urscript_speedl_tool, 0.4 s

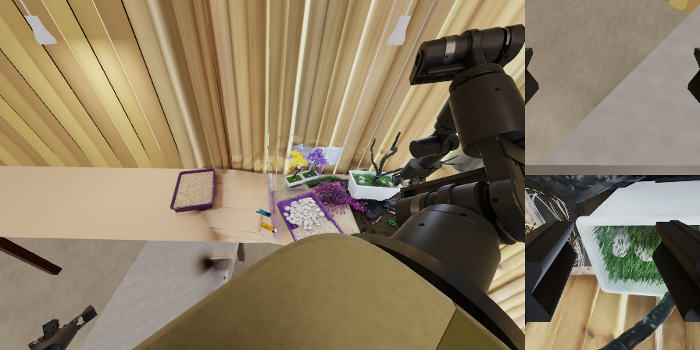R 666 590 602, 28 89 37, -95 19 26, 44. L -658 788 134, -45 69 57, 80 2 60, 77. Base. Head -34 41. Camera 795, 0 67 75, 100 0 0

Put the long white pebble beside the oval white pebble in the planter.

halt
